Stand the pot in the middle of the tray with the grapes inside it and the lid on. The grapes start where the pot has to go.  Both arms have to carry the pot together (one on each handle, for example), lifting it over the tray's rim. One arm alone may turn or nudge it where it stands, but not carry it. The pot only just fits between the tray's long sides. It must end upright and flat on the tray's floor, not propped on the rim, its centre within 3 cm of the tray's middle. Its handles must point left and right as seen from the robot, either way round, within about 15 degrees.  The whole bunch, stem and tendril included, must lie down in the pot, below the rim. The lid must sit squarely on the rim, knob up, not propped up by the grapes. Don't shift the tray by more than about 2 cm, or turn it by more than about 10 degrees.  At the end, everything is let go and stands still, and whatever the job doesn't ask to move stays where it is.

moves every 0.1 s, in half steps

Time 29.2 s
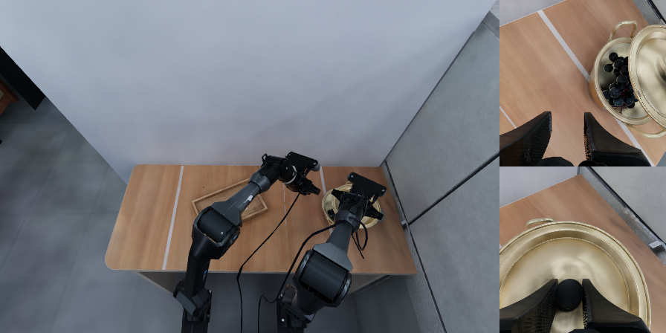C556 R589708350542580543579491439023 L546708364552585513571466439032

R470524535497484493500
R482536517497492498500
R491546503
R494550498
R495548497
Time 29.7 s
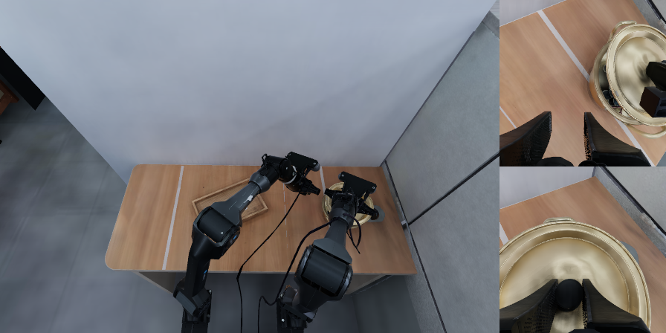C556 R586713355542579546582489444023 L546708364552585513571466439032

R496540499
R496532499
R495532497
R495532497
R495536497
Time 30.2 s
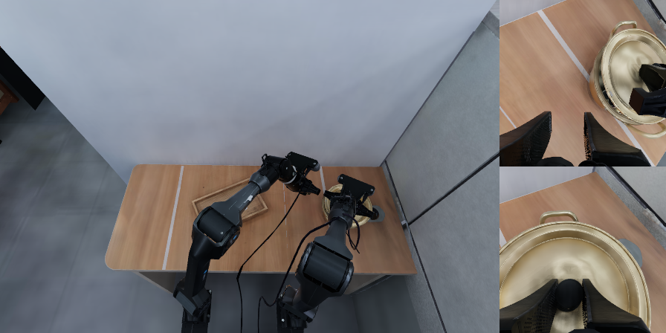C556 R586716355542578546582489444023 L546708364552585513571466439032

R495534497
R493528496
R493522496
R493518496
R493518496
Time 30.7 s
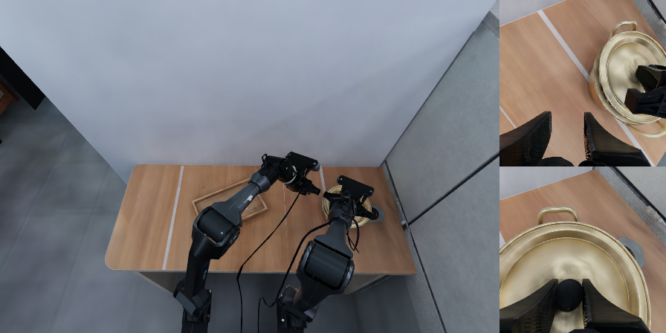C556 R586718355542578546582489444023 L546708364552585513571466439032

R493518496
R493518496
R495516497
R497510498
R498506499
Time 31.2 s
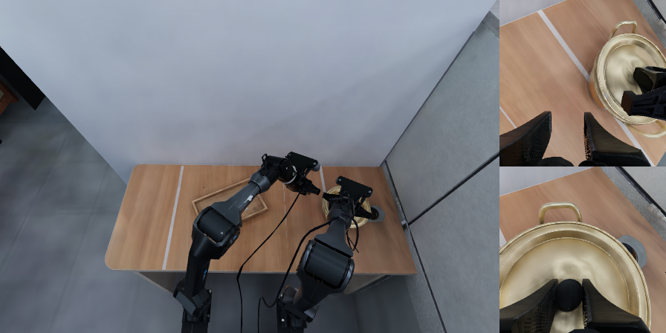C556 R586719355542579546583488445023 L546708364552585513571465439032

R498506496
R498506496
R499506497
R499506497
R499504497
R499504497
R499504497
R499504497
R499504497
R499504497
R499504497
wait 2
R499502497500500500515
R498502499500500500515
R500498500500500500510
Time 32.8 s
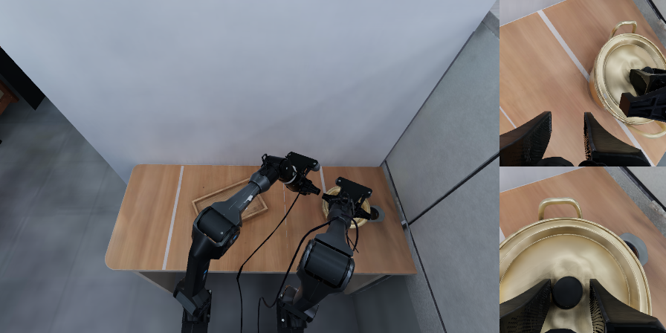C556 R585720355541579545583488445037 L546708364552585513571465439032

R502496501
R502496501
R502496501
R502484501502508501500
R502472501502516504500
R501454498503530509500
R504434501507540512500
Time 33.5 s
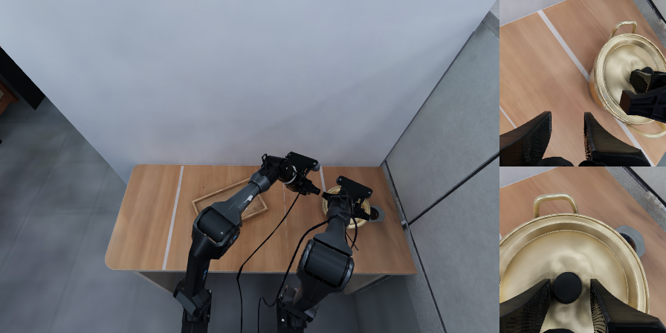C556 R585720354542581540579489440037 L546708364552585513571465439032

R501436496511546512500
R495448489514546512500
R491464482513546513500
R491472477511546512500
R491474477511546509500
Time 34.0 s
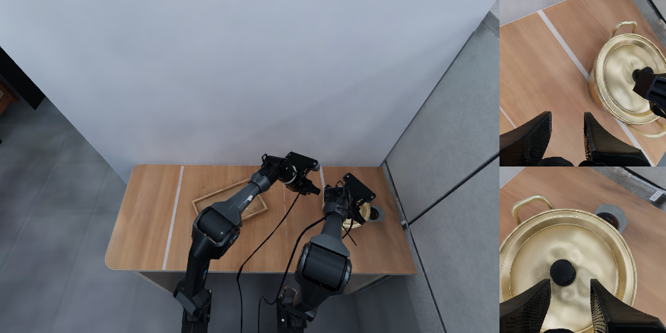C556 R582715350544586527555499416037 L546708364552585513571465439032

R491474477511548509500
R493474478512548508500
R494472477513548509500
R494474477513546509500
R493474478512546511500
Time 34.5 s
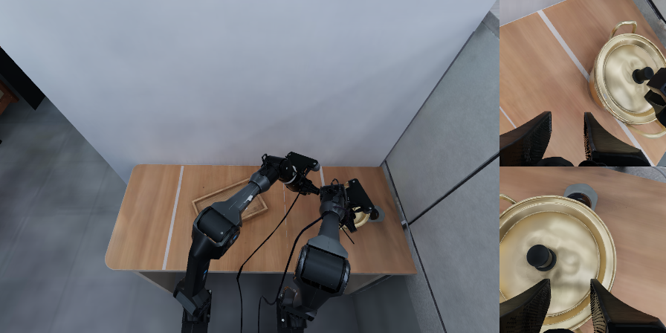C556 R580715343544589515526504403037 L546708364552585513571465439032

R490476479512546511500
R487478479512548511500
R488480478512548511500
R488480478511548512500
R487480477511548512496
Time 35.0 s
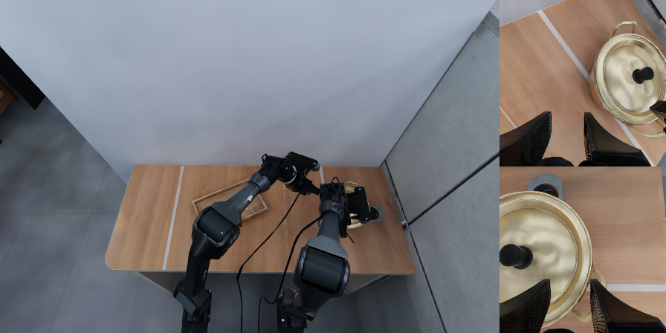C556 R576715338539592505494508400037 L546708364552585513571465439032

R487480479512546511500
R492478487512532508500
R495478489511528505500
R498480489509526504500
R498480489509528504500
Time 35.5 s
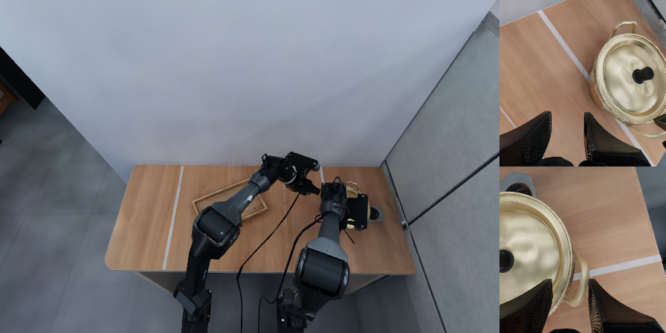C556 R573715334534594499473509404034 L546708364552585513571465439032

R499480490509526504500
R499480490508524506500
R499480490508524506500
R500480493508520503500
R502480497507514500500
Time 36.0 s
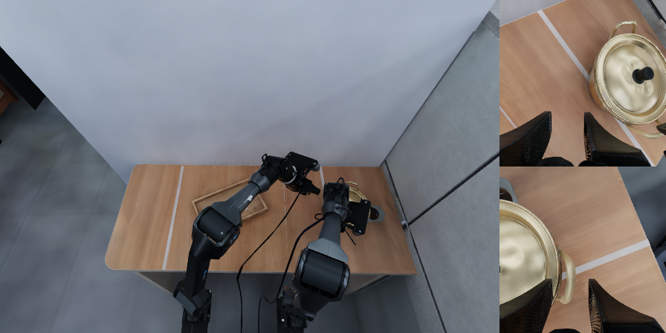C556 R572715331529596496460509409034 L546708364552585513571465439032

R504480501507508497500
R505480503507506497500
R507482504507504497500
R507482504507504497500
R507482504507504497500
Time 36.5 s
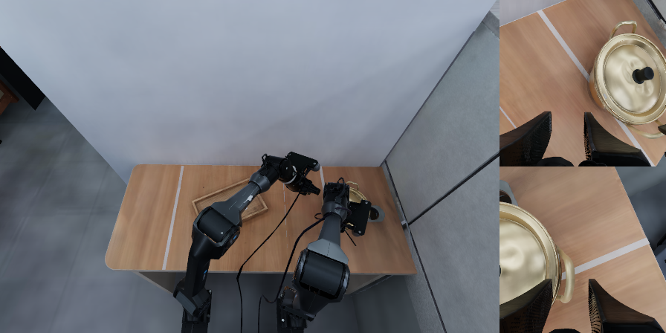C556 R572714331529596497458510410034 L546708364552585513571465439032

R505484503504504498500
R504490501
R503494499
hold
hold
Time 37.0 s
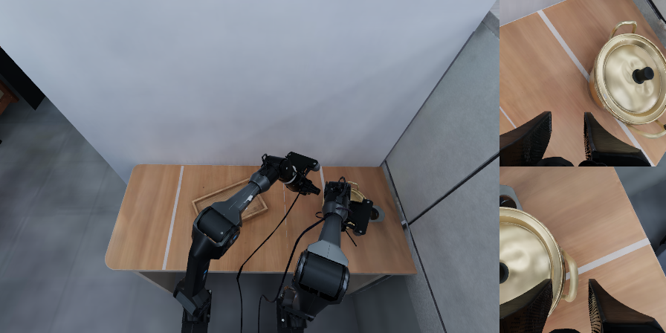C556 R572713332530595498457511411034 L546708364552585513571465439032

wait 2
R499510502500502500500
R499518502
R499526502500504500500
R501532503
R501534503
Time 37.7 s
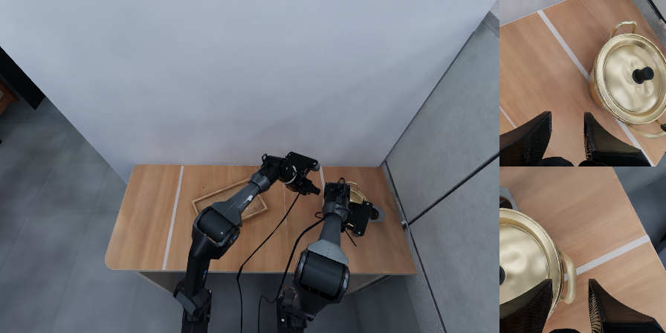C556 R572714331530596497454512412034 L546708364552585513571465439032

R501534503
R502528501
R502526501
R504528501
R504526501
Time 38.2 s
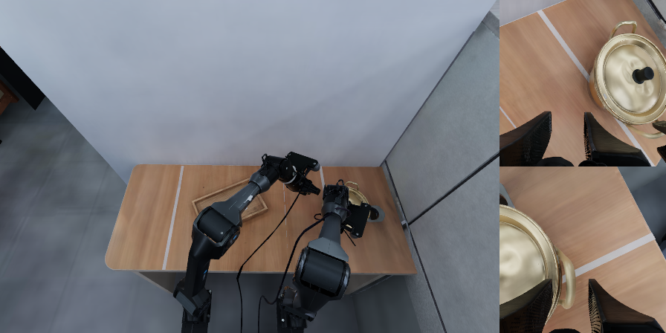C556 R572718332529596497454512412034 L546708364552585513571465439032

R503522499
R503518499
R501516498498500499495
R501514498498500499495
R501514498498498499492
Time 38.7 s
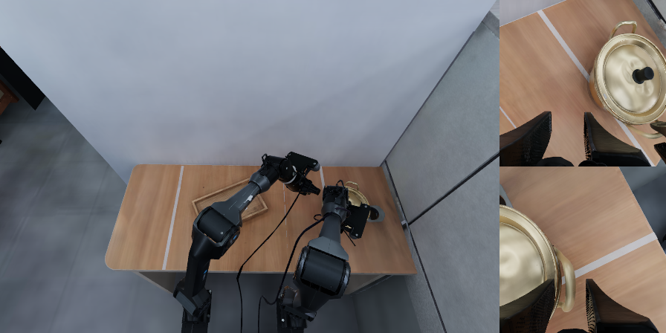C556 R573719332530595497453512413028 L546708364552585513571465439032

R501512498498498499492
R501510498498498499492
R500506500498498499492
R500504500500498500492
R500502500500500500493
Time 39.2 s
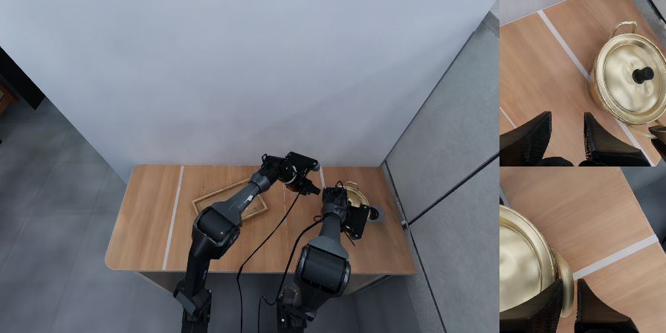C556 R573720332530595497454512412014 L546708364552585513571465439032

R500500500500500500494
R498500499499500502495
R498500499499500502495
R500500500500500500495
R500500500500500500495
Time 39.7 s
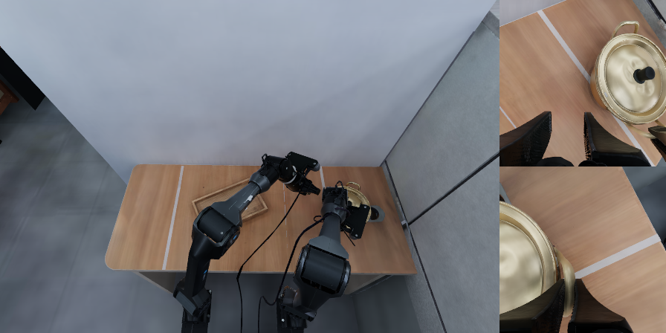C556 R573720332530595498454512412010 L546708364552585513571465439032

R500500500500500500506
hold
hold
hold
R505498496497494501500
R511496495496486502500
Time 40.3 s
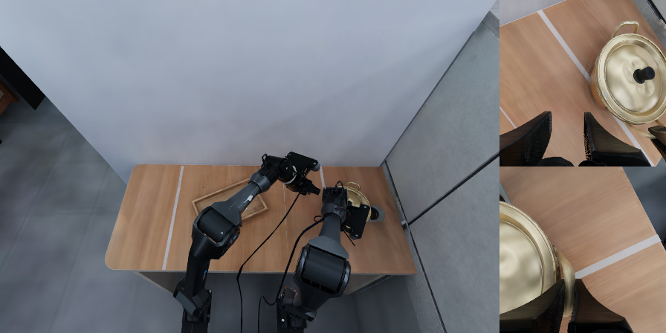C556 R573720332530595498455512411010 L546708364552585513571465439032

R523496491493470503500
R532494488492460504500
R538494489492452504500
R539494492493450503500
R540494498496448502500
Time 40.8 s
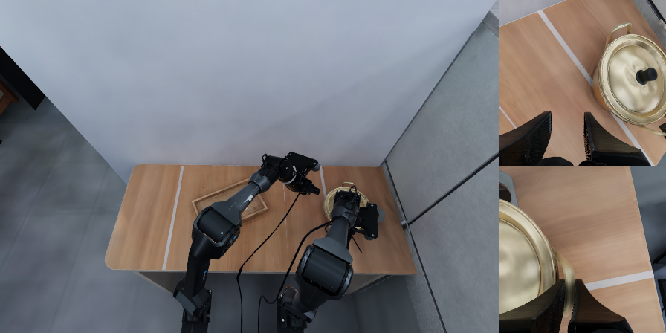C556 R580720328528596499480505402010 L546708364552585513571465439032

R539496502496448502500
R542494506496448499500
R541494511496448499500
R543496514498448499500
R542496516500448500500
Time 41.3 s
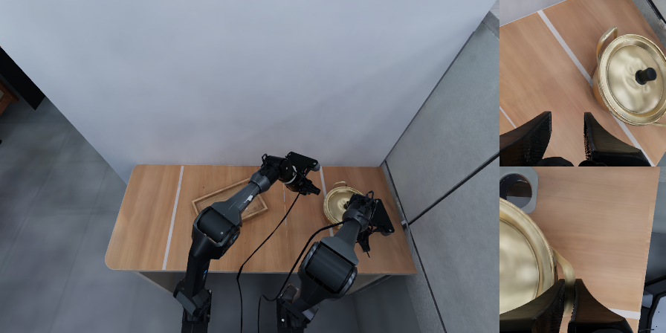C556 R588720328525597504514500401010 L546708364552585513571465439032

R543496519503448499500
R542496523503450499500
R542496528506450499500
R542496530506450499500
R540496534506450499500 L517504507502500501500
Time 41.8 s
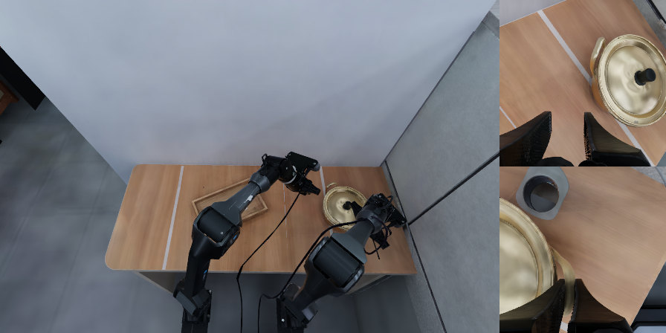C556 R595721331521597512547501412010 L546708364552584513571466439032

R539496535506450499500 L533508512502500504500
R533496534506458499500 L552514520506500506500
R526496529506466499500 L555522518503500509500
R519496522504476501500 L552528513502500511500
R514496519504482501500 L540526508499500512500
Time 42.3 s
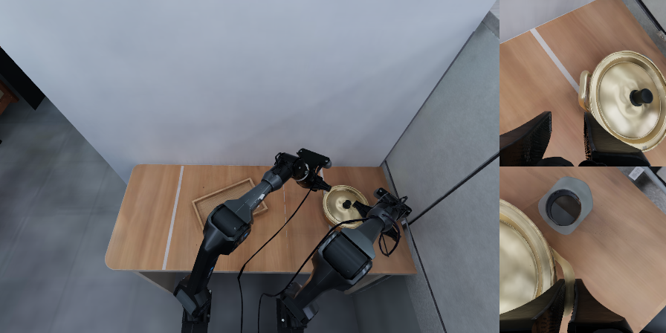C556 R601721335517597518568502427010 L557709368551585517572470437032

R512496515503486499500 L532524507501500510500
R508496513503490499500 L522520503499500509500
R508496513503490499500 L516520501499500509500
R507496512503492502500 L514518500499500509500
R508496510503492502500 L514518500499500509500
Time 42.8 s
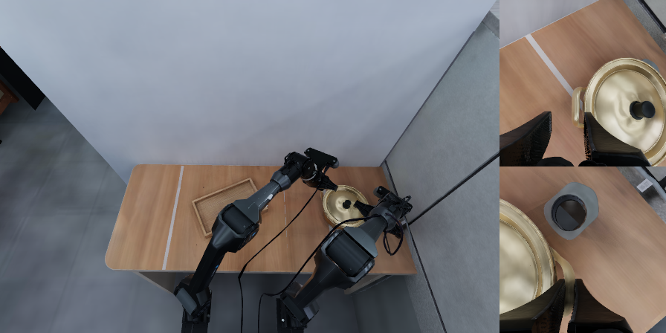C556 R602721337515597520573502432010 L562710370548586519572473436032

R508496510503492502500 L514518500498500506500
R507496512503492499500 L514518500498500506500
R505496511503494499500 L512518501498500506500
R503496509 L507516497498500506500
R503496509 L501516496498500506500
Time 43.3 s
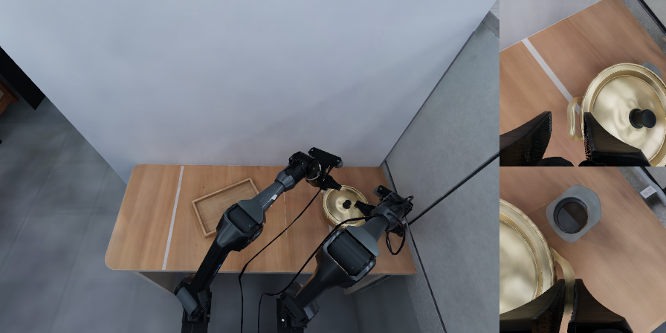C556 R603721337514597520576502435010 L564711371547586519573474436032

R503496507 L499514494498500506500
R503496507 L499514494497500505500
R501496506 L499514494497500505500
R501496506 L499514494497500505500
R501496503 L498512496
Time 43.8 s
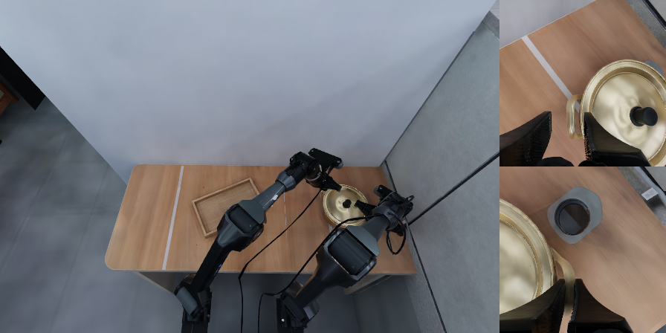C556 R603721338514597521576503436010 L564712371546587519573475436032

R501496503 L499506497
hold
hold
hold
hold
hold
